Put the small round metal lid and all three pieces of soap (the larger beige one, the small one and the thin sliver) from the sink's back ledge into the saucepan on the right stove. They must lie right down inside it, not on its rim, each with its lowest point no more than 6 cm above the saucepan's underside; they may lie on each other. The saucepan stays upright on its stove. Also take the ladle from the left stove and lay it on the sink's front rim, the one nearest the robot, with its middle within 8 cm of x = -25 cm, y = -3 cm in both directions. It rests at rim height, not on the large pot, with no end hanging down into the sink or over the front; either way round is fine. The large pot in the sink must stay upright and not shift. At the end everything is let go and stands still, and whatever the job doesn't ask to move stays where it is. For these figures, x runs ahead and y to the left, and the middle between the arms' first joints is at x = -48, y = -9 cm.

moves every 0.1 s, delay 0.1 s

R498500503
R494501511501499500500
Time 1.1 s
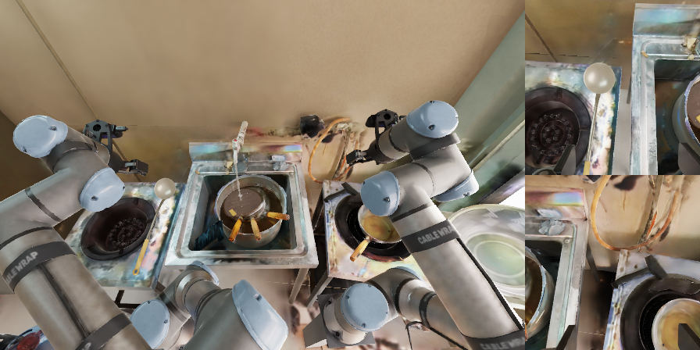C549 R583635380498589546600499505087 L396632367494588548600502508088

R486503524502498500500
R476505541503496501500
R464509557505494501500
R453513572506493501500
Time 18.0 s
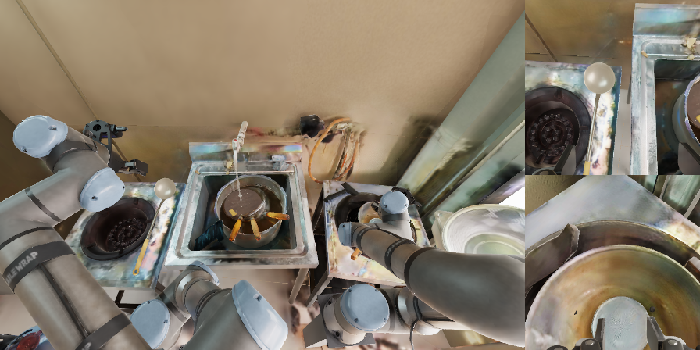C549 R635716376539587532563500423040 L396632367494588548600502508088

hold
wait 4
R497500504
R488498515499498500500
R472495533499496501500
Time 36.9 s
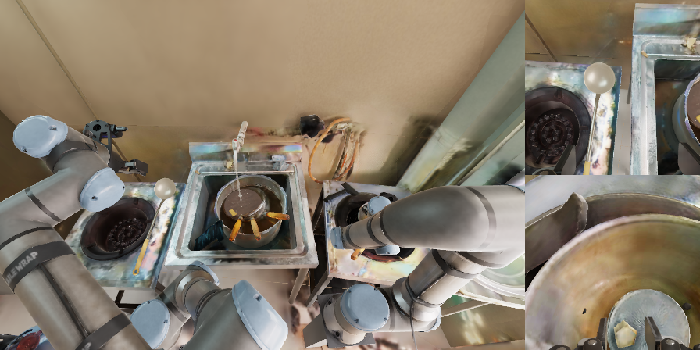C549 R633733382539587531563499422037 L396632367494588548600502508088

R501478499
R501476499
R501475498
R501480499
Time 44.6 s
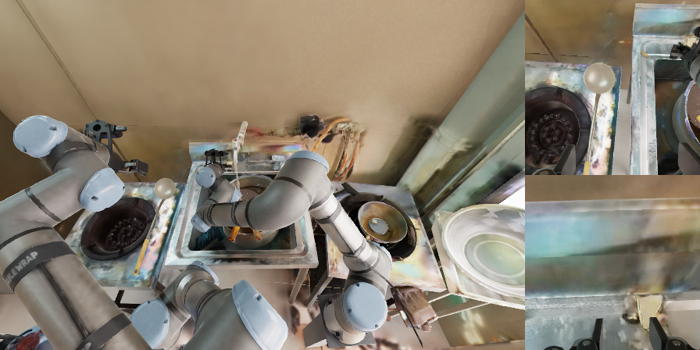C549 R446713453503562579600500497044 L396632367494588548600502508088

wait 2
R504502503
R508504506
R512506510
R515508512
R517509514
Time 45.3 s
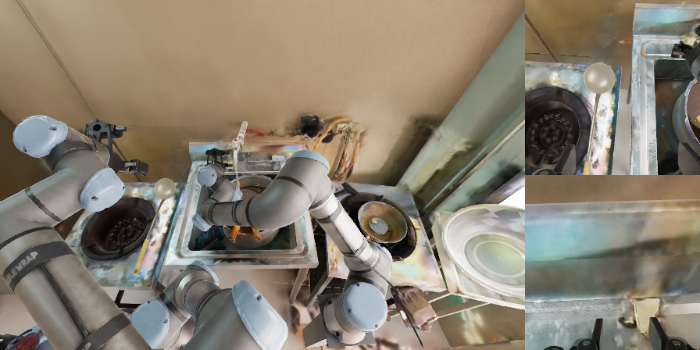C549 R448713454503562579600500497044 L396632367494588548600502508088

R518510514
R515508512
R513510512
R511511513
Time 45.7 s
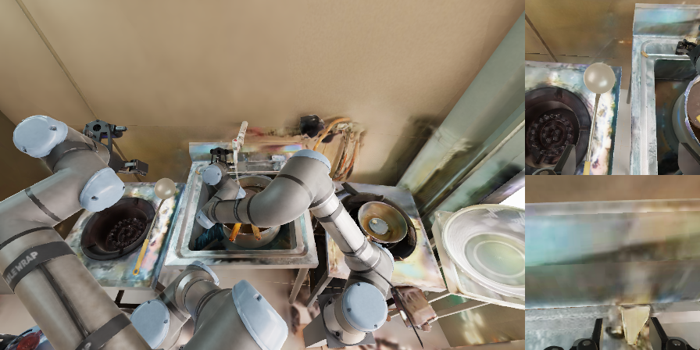C549 R452715458503562579600500497044 L396632367494588548600502508088

R508509511
R505508511
R503508510
R502508510
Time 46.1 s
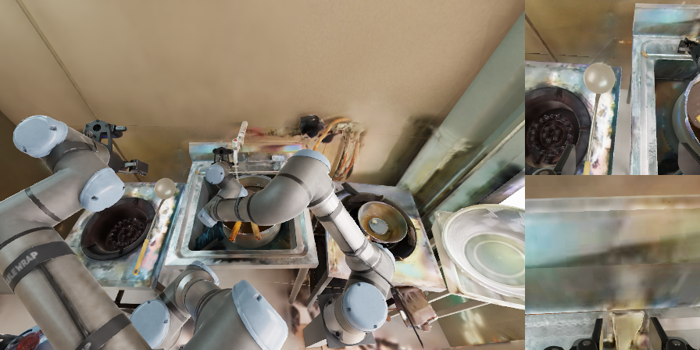C549 R454717460503562579600500497044 L396632367494588548600502508088

R501509511
R501507508
R500505506
R500503503500499500460
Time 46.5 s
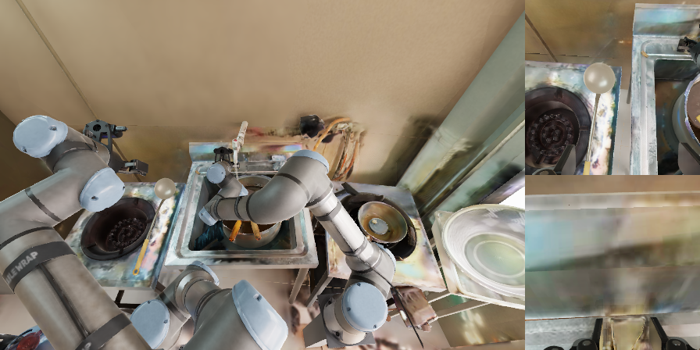C549 R454719463503562579600500497044 L396632367494588548600502508088

R500502502500499500460
R500501501500500500460
hold
R500501500500500500469
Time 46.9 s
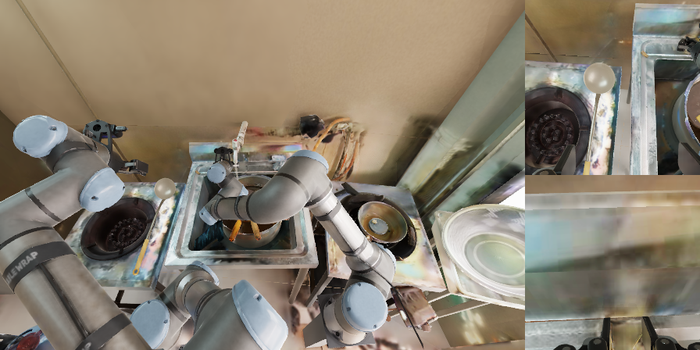C549 R454719463502562579600500497031 L396632367494588548600502508088

R500501500500500500470
R500501500500500500470
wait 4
R498497496
R495493492
R493489489
R491485485
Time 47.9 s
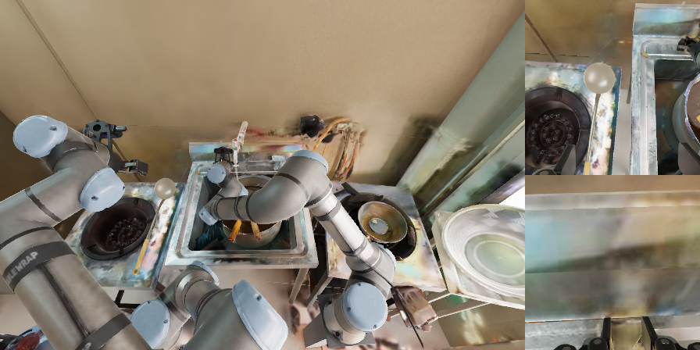C549 R454719463503562579600500497030 L396632367494588548600502508088

R490481485
R490482486
R490485488
R491487490
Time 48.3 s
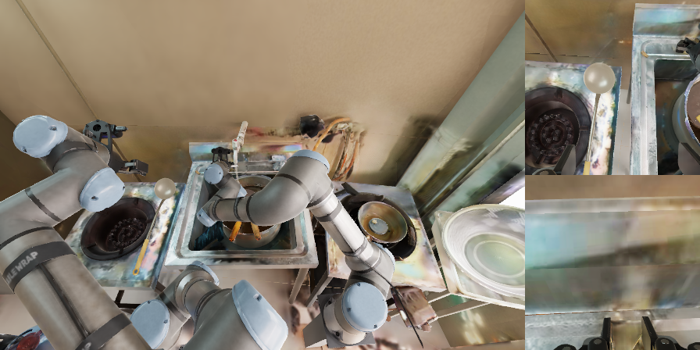C549 R452716460503562578600500497030 L396632367494588548600502508088

R492489491
R493491492
R493492493
R494493494
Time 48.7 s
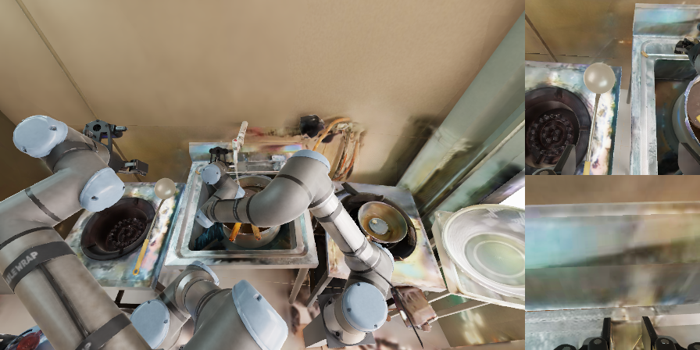C549 R450715458503562578600500497030 L396632367494588548600502508088

R494493495
R495493495
R495493495
R496493496
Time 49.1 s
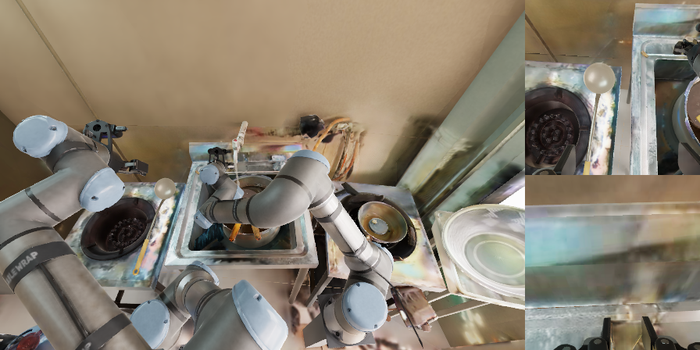C549 R449714456503562578600500497030 L396632367494588548600502508088

R496494496
R496494496
R497494497
R497494497
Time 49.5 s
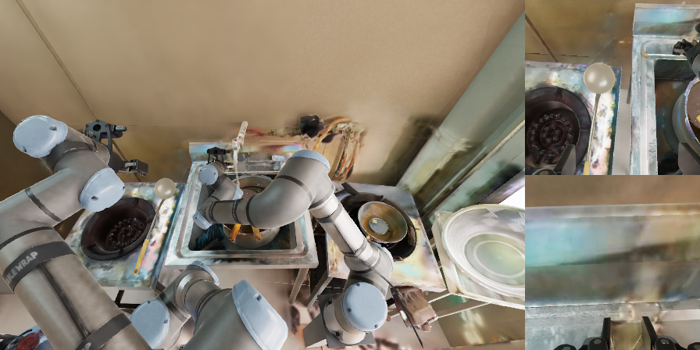C549 R448713455503562578600500497030 L396632367494588548600502508088

R497494497
R497494497
R496495496
R496495496
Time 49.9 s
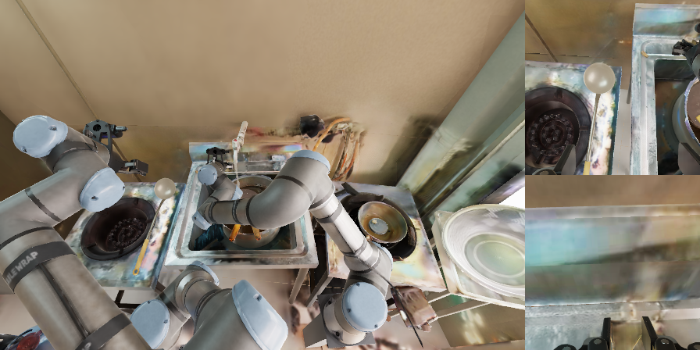C549 R448713455503562578600500497030 L396632367494588548600502508088

R496495496
R497495497
R498495497
R498495498
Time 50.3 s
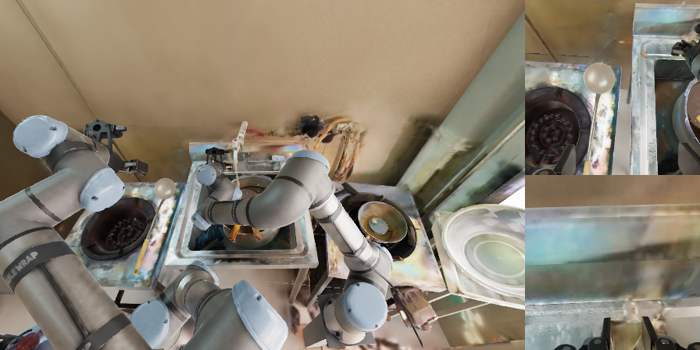C549 R447712454503562578600500497030 L396632367494588548600502508088

R499496499
R499496499
R499496499
R499496499
R499497499
hold
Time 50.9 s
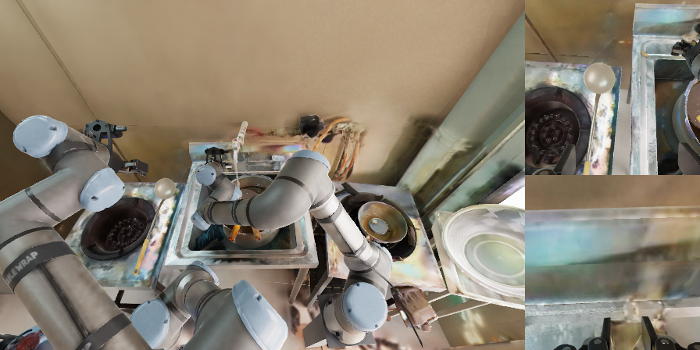C549 R447711454502562579600500497030 L396632367494588548600502508088

hold
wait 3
R499499493499500500490
R497492472495499501490
R497484442489498502490
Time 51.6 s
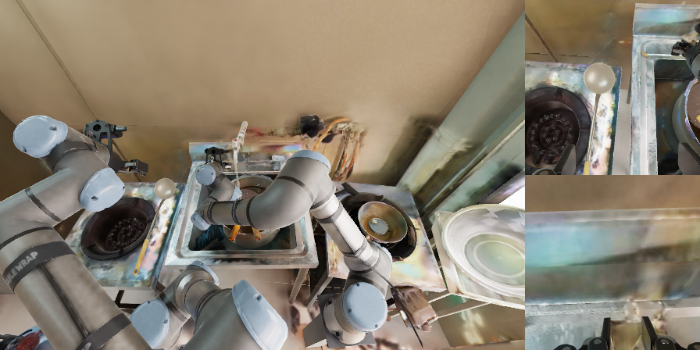C549 R447711453502562579600500497030 L396632367494588548600502508088

R501476407482498503490
R512473377477499503490
R513479397480499502490
R526481385479501501490
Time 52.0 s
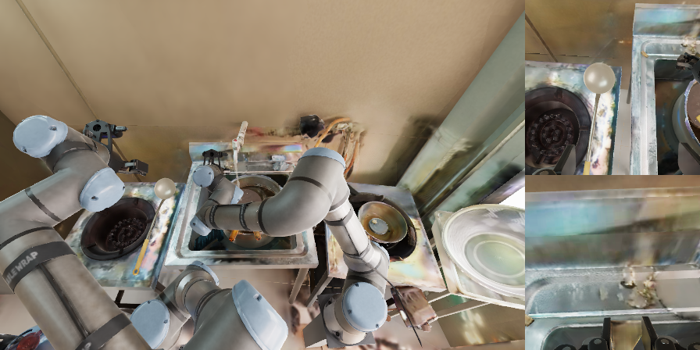C549 R447706434500571570600502498030 L396632367494588548600502508088

R538486384479502500490
R545489386480503499490
R542493404483503499490
R532496433488502499490
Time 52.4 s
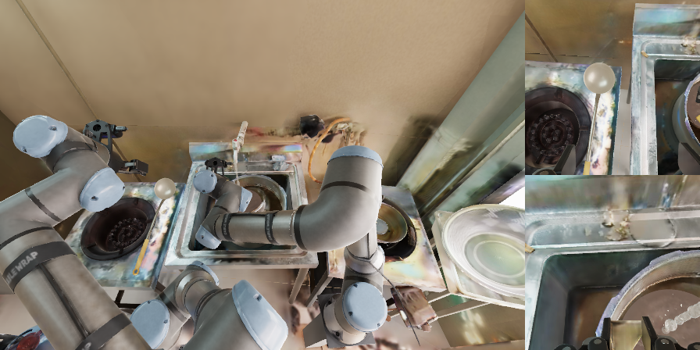C549 R455702407501582557600501497030 L396632367494588548600502508088

R521498460493502499490
R511500479496501500490
R506500490
R502500495
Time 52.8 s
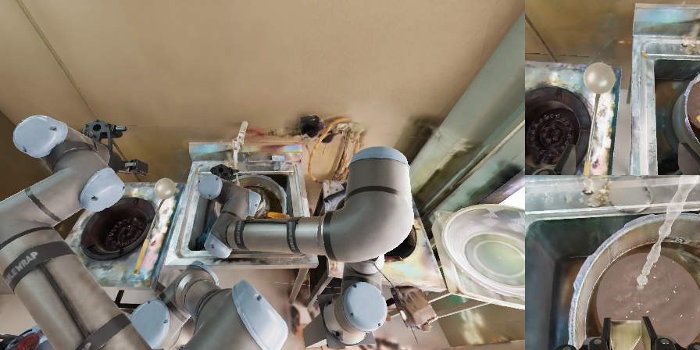C549 R462701395502586550600500495030 L396632367494588548600502508088

R501500498
hold
hold
R504501504
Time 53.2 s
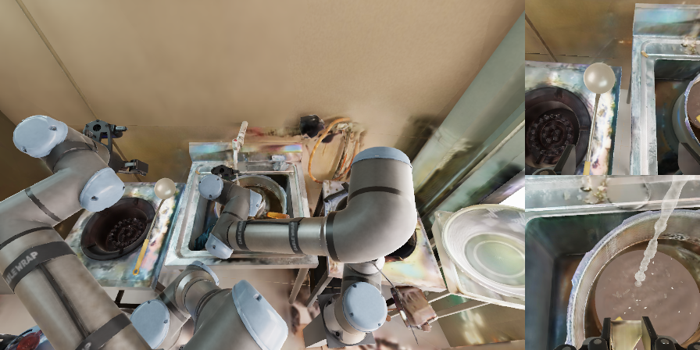C549 R462701394502587550600500495030 L396632367494588548600502508088

R518502513500502500490
R540504527500505500490
R568506542500509500490
R598509554499513500490
R628511562499517500490
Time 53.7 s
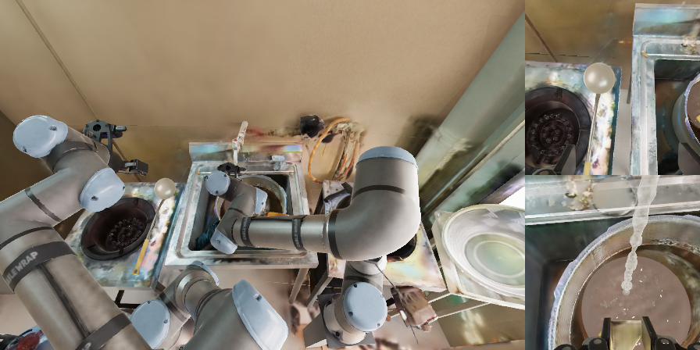C549 R473702401505587549600500490030 L396632367494588548600502508088

R607509549499514500490
R627510548499516500490
R595508533500512500490
R623510532500515500490
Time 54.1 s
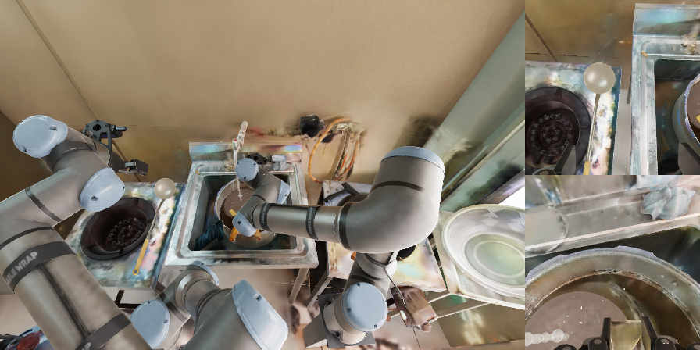C549 R498704413510587548598500479030 L396632367494588548600502508088

R651512528500518500490
R627510521500515500490
R652512512500518500490
R613508505500513500490
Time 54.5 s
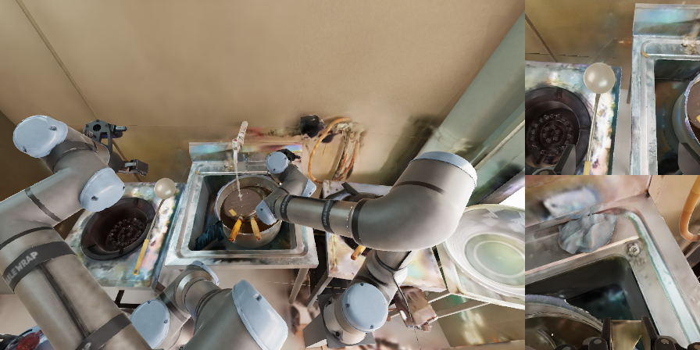C549 R528707421516587546594500467030 L396632367494588548600502508088

R638510495500516500490
R605508493500512500490
R631510481500516500490
R600508482500512500490
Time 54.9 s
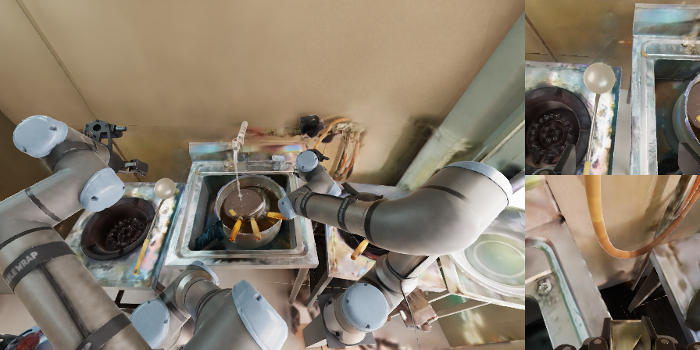C549 R559709422522588543589500455030 L396632367494588548600502508088

R624510468501516500490
R639511452501518500490
R614509458501515500490
R622510444501517500490
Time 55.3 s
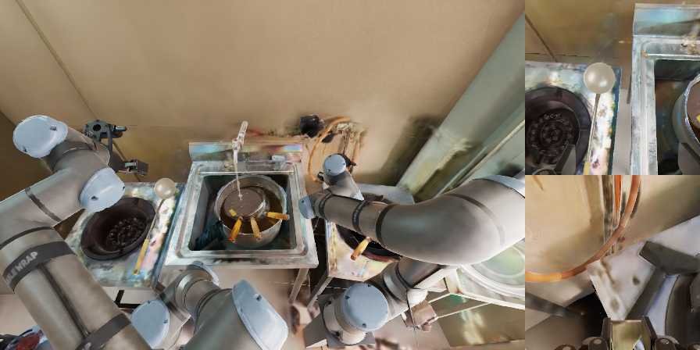C549 R588711417527588540583500444030 L396632367494588548600502508088

R621510433501518499490
R594508444501514499490
R593508436501515499490
R585507433501514499490
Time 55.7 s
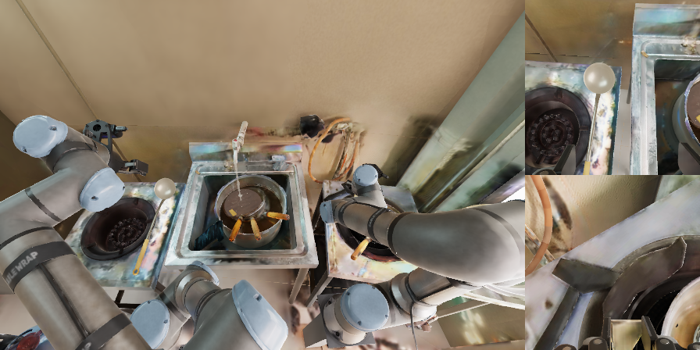C549 R616714404532587537575500433030 L396632367494588548600502508088

R579507431500514499490
R568506436500512499490
R551505449500510499490
R533503466500506499490
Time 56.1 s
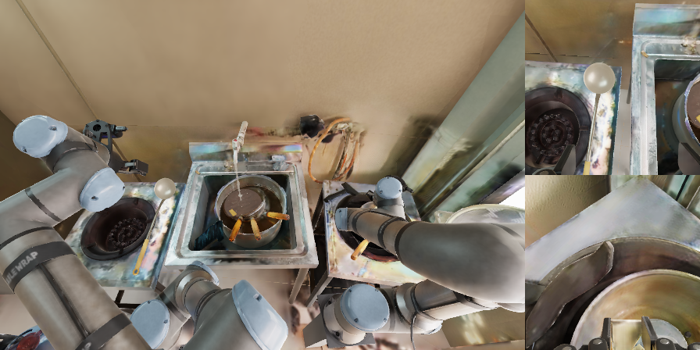C549 R637716387537587533566500425030 L396632367494588548600502508088

R519502480500504500490
R510501490
R505500495
R503500498
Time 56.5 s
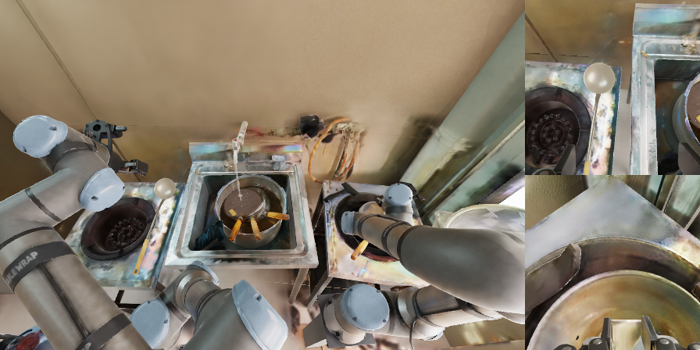C549 R641716382538587531563500423030 L396632367494588548600502508088

R502500499
hold
hold
hold
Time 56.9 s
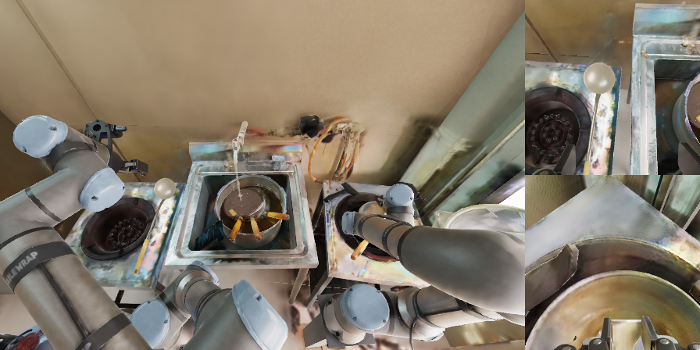C549 R642716382538587531563500422030 L396632367494588548600502508088

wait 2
R500505501
R501517503
R503533503
R504546501
R505552499
R504546497
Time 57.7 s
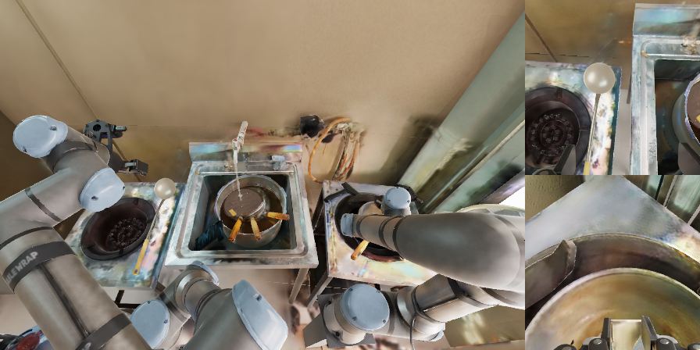C549 R643724383539587531563500422030 L396632367494588548600502508088

R502533497
R501520497
R500511498
R500505499
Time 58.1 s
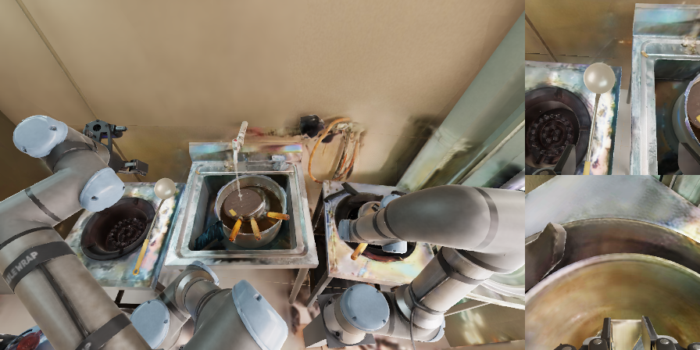C549 R643732382539587531563500422030 L396632367494588548600502508088

R500502499
hold
R500500500500500500517
R500500500500500500517
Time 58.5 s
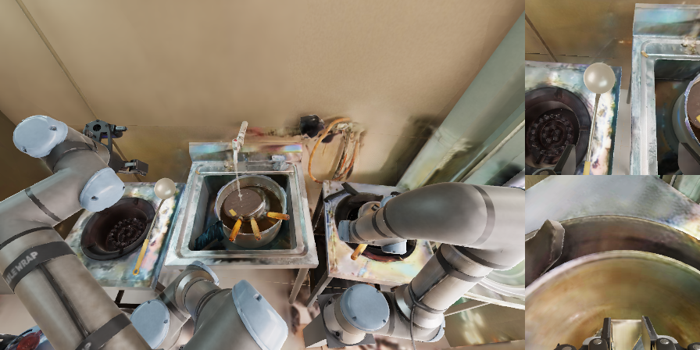C549 R643732382539587531563500422030 L396632367494588548600502508088

R500499500500500500517
R500499500500500500517
R499493499500500500510
R498487499
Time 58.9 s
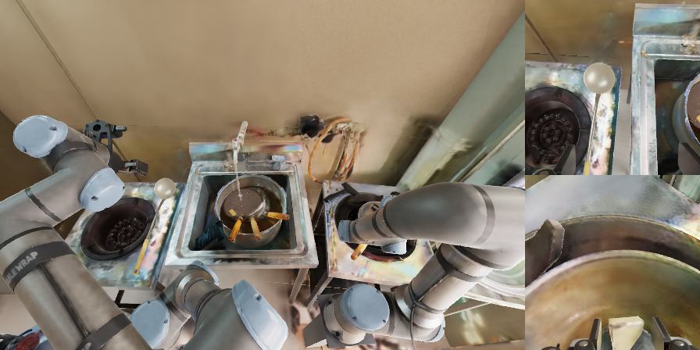C549 R643732382539587531563500422047 L396632367494588548600502508088

R497481498
R496478498
R496476499
R496475499
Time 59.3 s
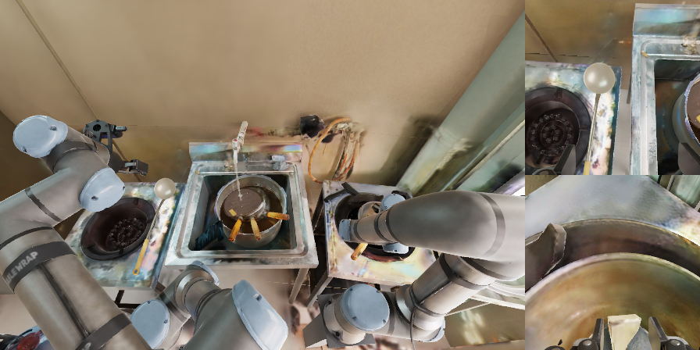C549 R643728381538587531563500422043 L396632367494588548600502508088

R496477499
R493479497501500500482
R490481495501500500482
R487482493501500500482
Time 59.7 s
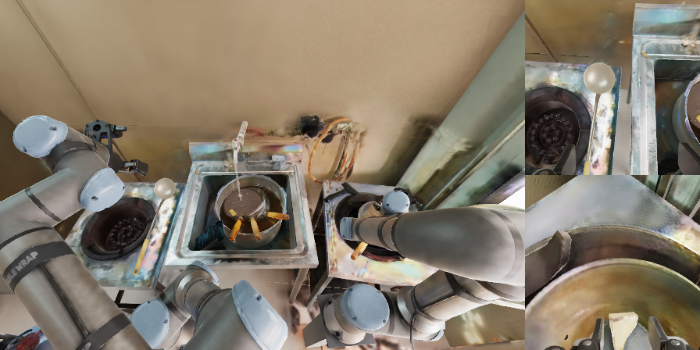C549 R642723381538587531563500422043 L396632367494588548600502508088

R485484491
R484484490
R484484490
R485485490
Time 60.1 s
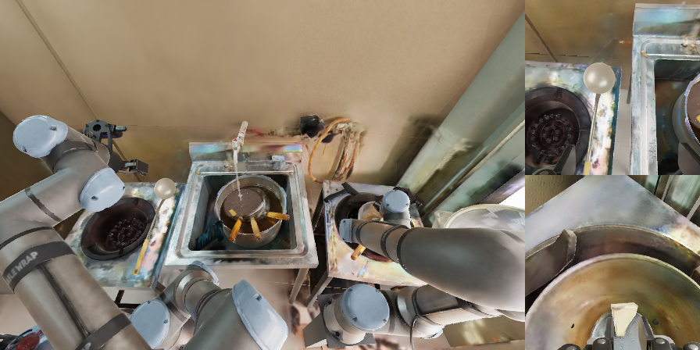C549 R639719379538587532563500422025 L396632367494588548600502508088

R489489493
R492493495
R496496497
R498498499
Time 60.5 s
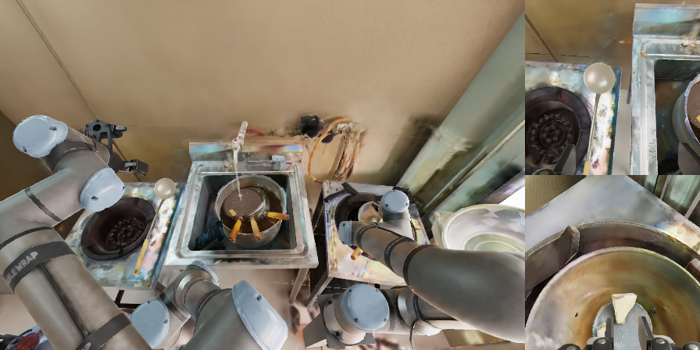C549 R636716377538587532563501422025 L396632367494588548600502508088

hold
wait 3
R496499505499499500500
R484498517499495500500
R466495536499490501500
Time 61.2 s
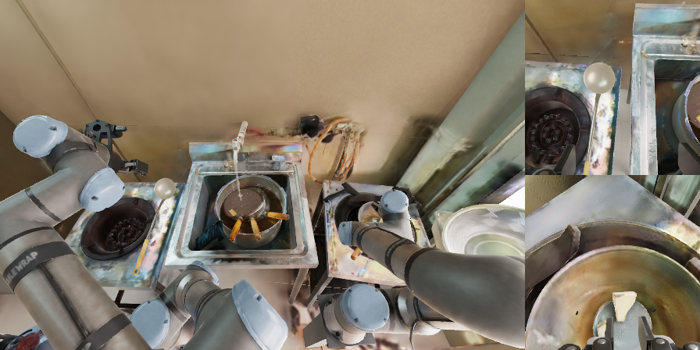C549 R635716377538587532563500423025 L396632367494588548600502508088

R441492558498485502500
R413489577498479503500
R382486590497473503500
R400489572497478503500
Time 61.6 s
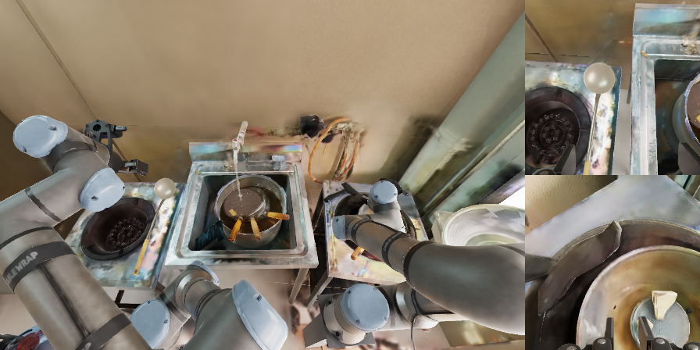C549 R622714388534588535572500430025 L396632367494588548600502508088

R376487573496474503500
R406491550497481502500
R376488553496476502500
R403491537497482502500
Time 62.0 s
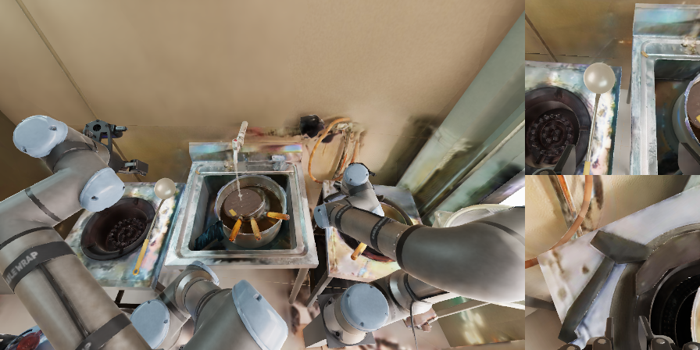C549 R595711405524589538584500446025 L396632367494588548600502508088

R368488538496476502500
R396491527497482502500
R361488524496476502500
R391491515497481501500
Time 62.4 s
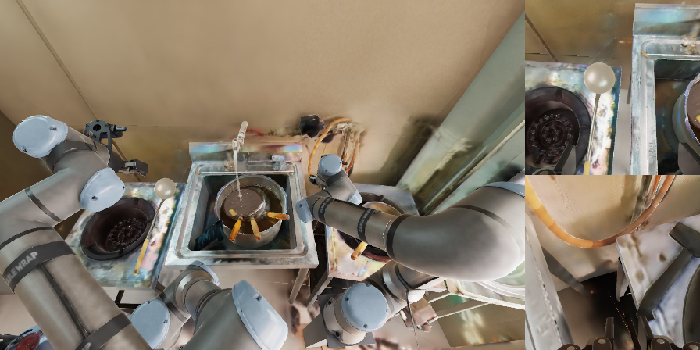C549 R568709414516591539592500462025 L396632367494588548600502508088

R358488508496476501500
R390491502497482501500
R361488492496477501500
R394491490497482501500
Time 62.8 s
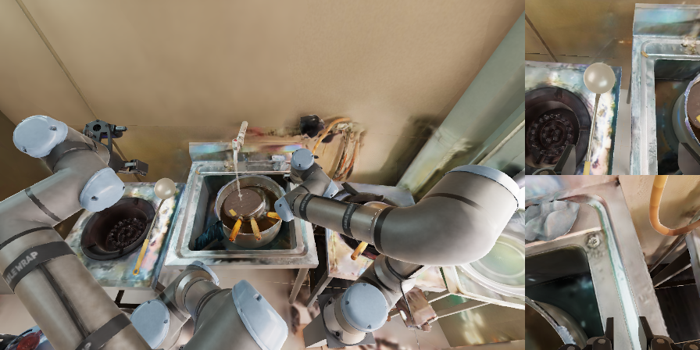C549 R534706415508592538598500481025 L396632367494588548600502508088

R369489478496478501500
R400492480497483501500
R381491468496480500500
R373490457496479500500
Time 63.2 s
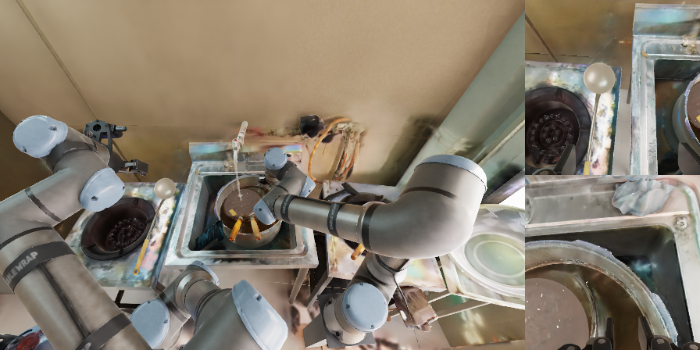C549 R509704411502593537600500495025 L396632367494588548600502508088

R398492463497483500500
R399492457497483500500
R413493458497485500500
R430494464498488499500
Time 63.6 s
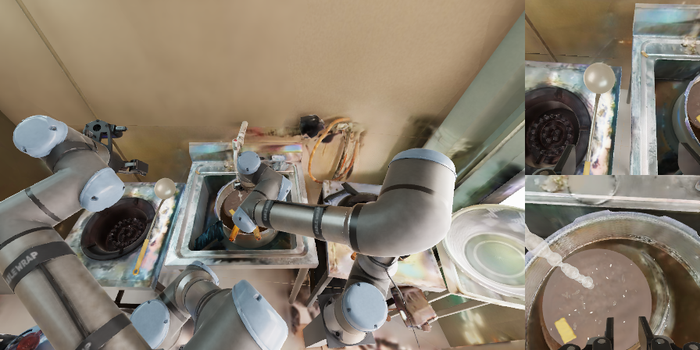C549 R483701401496594534599500511025 L396632367494588548600502508088

R451496474498491499500
R470498484499495500500
R484499491
R492500496
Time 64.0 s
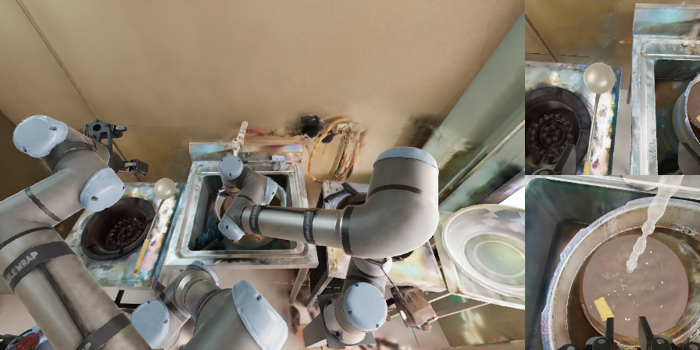C549 R470700394494595532598500519025 L396632367494588548600502508088

R496501498
R498501500
hold
hold
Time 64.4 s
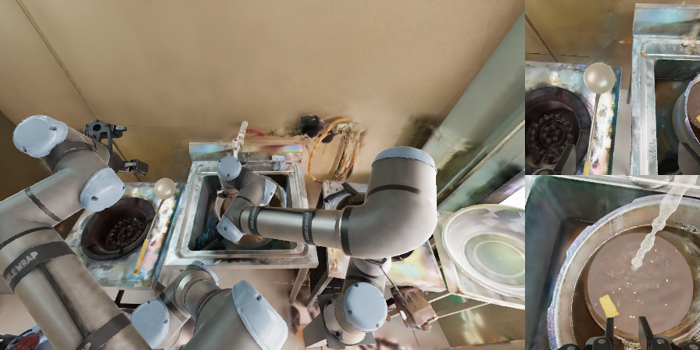C549 R469700393494595532598500519025 L396632367494588548600502508088

hold
R497499502500499499500
R490498507499497499500
R479496515498493498500
R466495525497488497500
